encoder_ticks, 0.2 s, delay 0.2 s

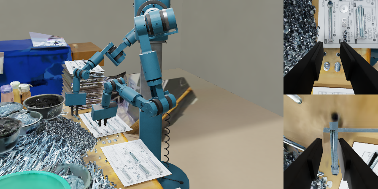R joints 139 -98 2 33 56 -54 -70, 519 -151 27, 13 7 -99, -86 -49 -14, 22. L joints -76 -81 142 -115 -1 74 13, 292 166 101, 18 -40 -90, -90 -43 1, 25. Torso joints 414. Base. Camera 100 1785 873, -2 -94 -34, -100 3 0
3633,932,2071,2424,2682,1436,1256,22,1181,1132,3669,739,2040,2888,2195,25,414,0,0,2048

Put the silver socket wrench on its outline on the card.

3632,944,2071,2443,2685,1430,1235,22,1181,1132,3669,739,2040,2888,2195,24,414,0,0,2048
